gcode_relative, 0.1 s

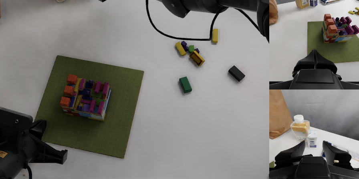R 532 -88 113, 80 36 -48, 41 -91 0, 57. L 271 132 13, 62 -39 -68, -54 -84 0, 0. Camera 8 -3 688, 39 -9 -92, -27 -96 -2

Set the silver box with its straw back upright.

T1 G91 G1 X4.4 Y3.9 Z-3.0 A0.0 B0.0 C0.0 S57.7
